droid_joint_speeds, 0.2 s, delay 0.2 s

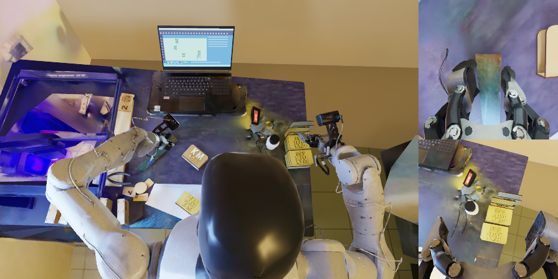R joints -85 -37 110 -126 -29 4 68, 455 -337 290, 79 23 -57, 28 -96 -1, 120. L joints -2 -41 32 -84 5 -8 -20, 493 232 34, 36 -38 -85, -70 -71 1, 35. Camera 32 51 1195, 38 0 -93, 3 -100 1

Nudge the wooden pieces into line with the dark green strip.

[0.00, 0.00, 0.00, 0.00, 0.00, 0.00, 0.00, 0.00, 0.01, -0.02, 0.00, 0.02, 0.00, 0.00, 0.00, 1.00]
